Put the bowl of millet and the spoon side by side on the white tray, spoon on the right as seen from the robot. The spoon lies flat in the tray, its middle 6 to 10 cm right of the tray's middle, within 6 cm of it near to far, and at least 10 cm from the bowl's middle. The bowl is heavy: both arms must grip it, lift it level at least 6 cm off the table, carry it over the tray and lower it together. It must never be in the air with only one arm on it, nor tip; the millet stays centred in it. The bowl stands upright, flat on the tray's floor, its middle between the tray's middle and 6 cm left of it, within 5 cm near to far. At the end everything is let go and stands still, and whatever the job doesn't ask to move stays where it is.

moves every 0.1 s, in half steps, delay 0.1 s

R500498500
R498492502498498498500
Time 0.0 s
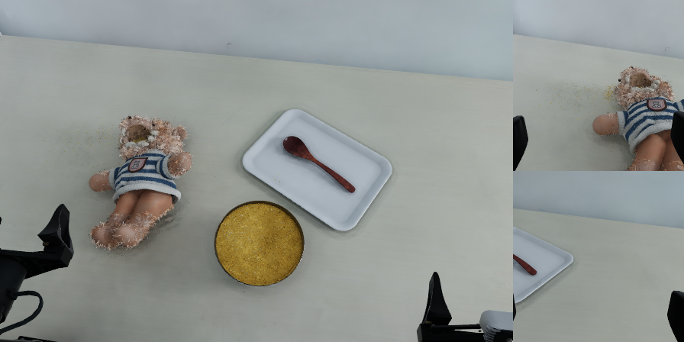C559 R568623283516525596599490486100 L417624309499523597599489504100

R497484505494498499500
R493472507490496498500
R492462511485494496500
R489456518483492495500
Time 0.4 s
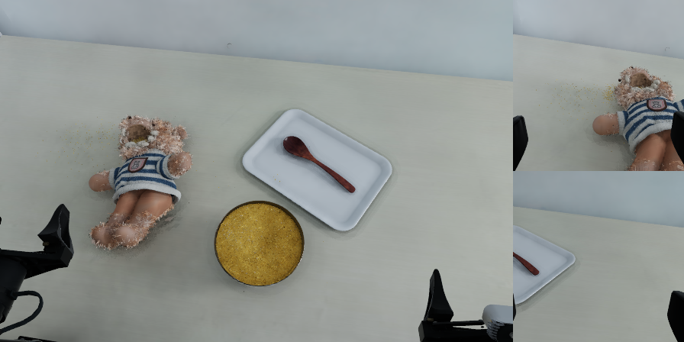C559 R567620284514529595599489489100 L417624309499523597599489504100

R486452524479490495500
R483448533477488493500
R482446541474486492500
R480444552472484492500
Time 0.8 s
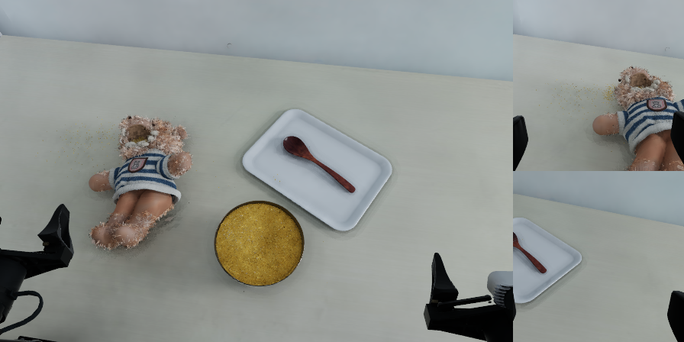C559 R564610290508541591599485498100 L417624309499523597599489504100

R477446564471482492500
R475452575468480491500
R468458584468478491500
R466468592466478491500
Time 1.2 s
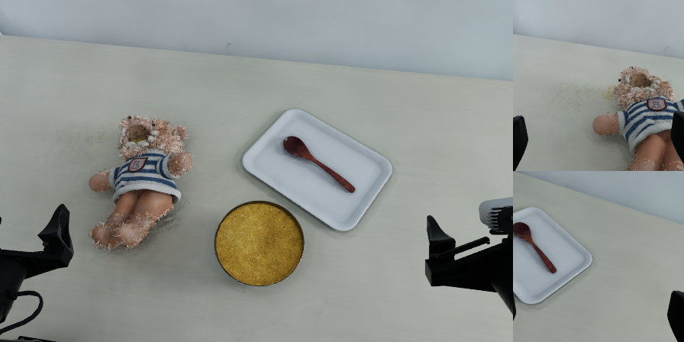C559 R561602300502554584598481510100 L417624309499523597599489504100

R462478599466476491500
R461490605466474489500
R458504610466474489500
R452516610466472491500
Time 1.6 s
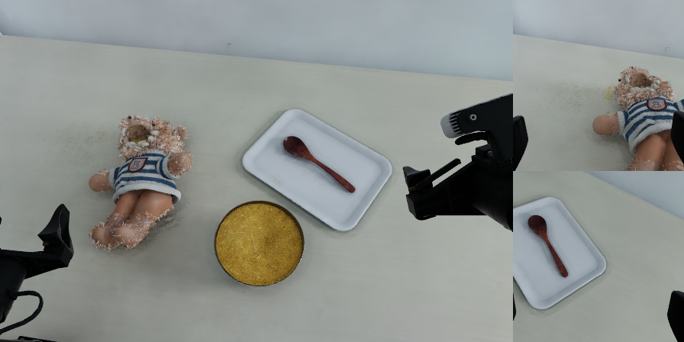C559 R555599318495570571594479527100 L417624309499523597599489504100

R450532609466472491500
R447540605469472493500
R446552599471472492500
R445562591471472492500
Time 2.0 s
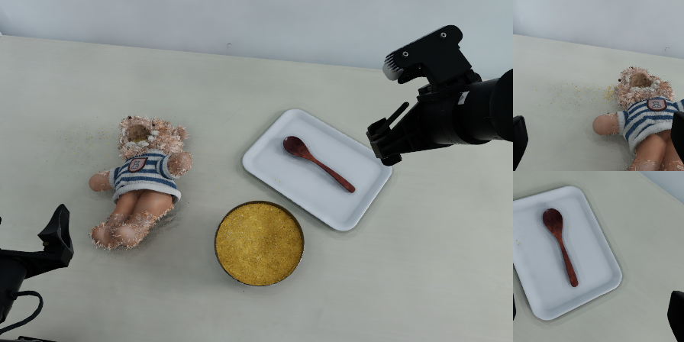C559 R545607338488583554587482547100 L417624309499523597599489504100

R444568581473472494500
R446572573475474496500
R451574562477476495500
R455572551479478495500
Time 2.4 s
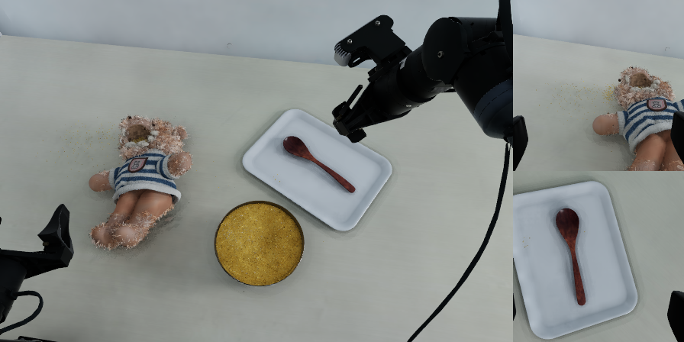C559 R537618349484590542580487559100 L417624309499523597599489504100

R458568541481480497500
R464560532484482498500
R471550525486486498500
R478538515490488500500
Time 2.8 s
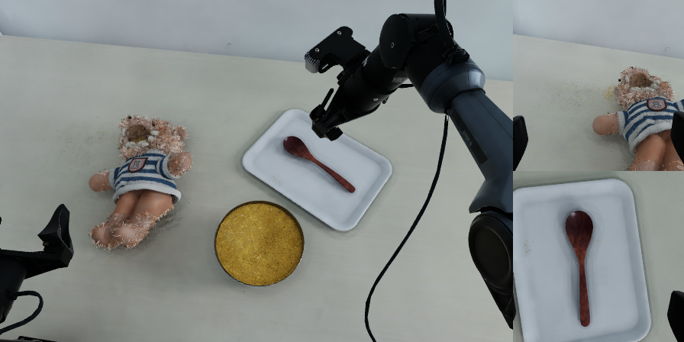C559 R531629356482593531573491568100 L417624309499523597599489504100

R485524508494492499500
R490510503
R494502501
hold
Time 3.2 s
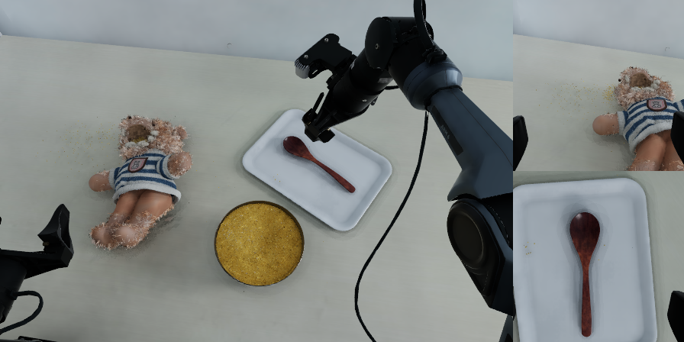C559 R530632357482594528571492570100 L417624309499523597599489504100

hold
hold
R499524496494498499485
R499548496490498500485
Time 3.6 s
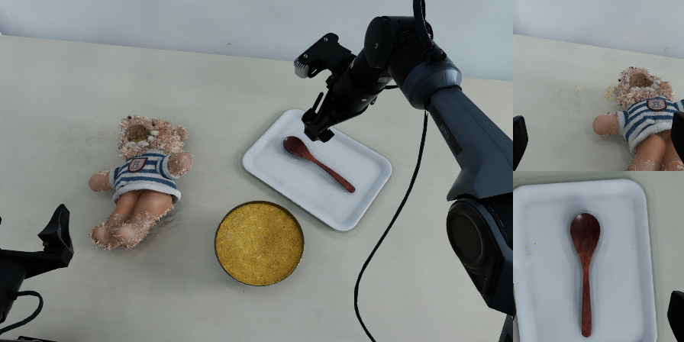C559 R530632357482594528571493570093 L417624309499523597599489504100

R499574492486498498466
R498590490481498497473
R499586492483498496486
R497586494485498496474
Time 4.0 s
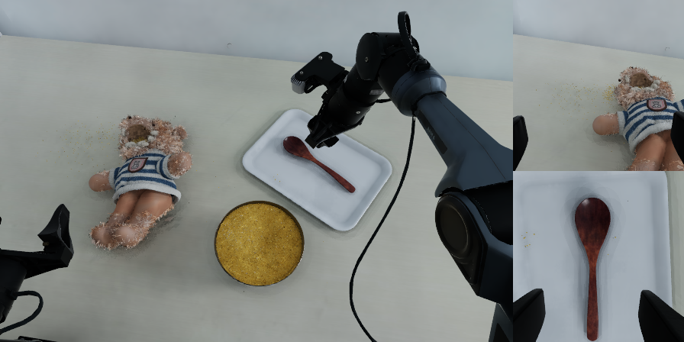C559 R530644355484597518570498572060 L417624309499523597599489504100

R497582496485498496475
R497574496488498498486
R500566498492498499500
R500550502
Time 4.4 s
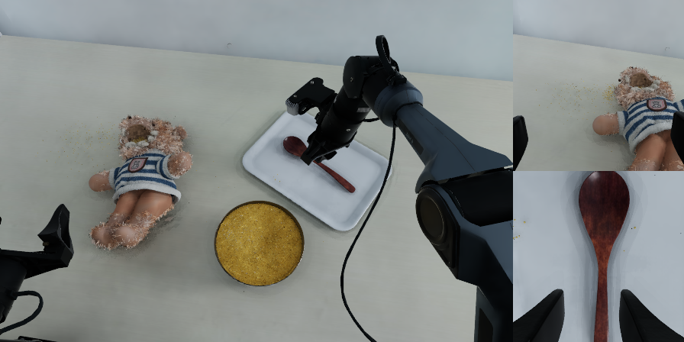C559 R529657354485598510569503572035 L417624309499523597599489504100

R500540502
R500532500
R500528500
R498524500
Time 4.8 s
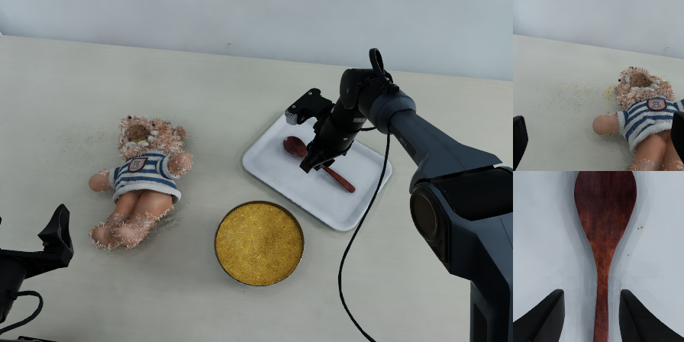C559 R529662354485598510569503573035 L417624309499523597599489504100

R498524500
R500524500
R500524500
R500524500
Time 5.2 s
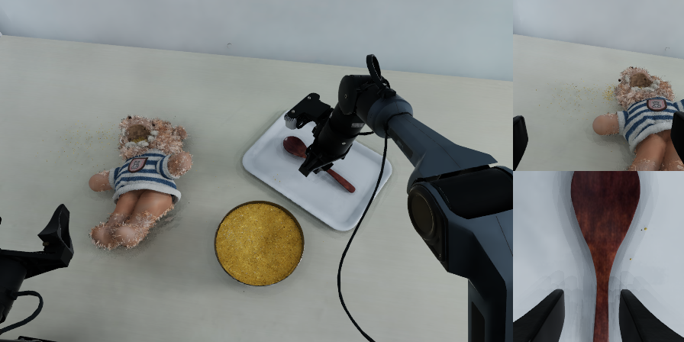C559 R529665354485598510569503573035 L417624309499523597599489504100

R500518498
R500512498
R500506498
R500504500
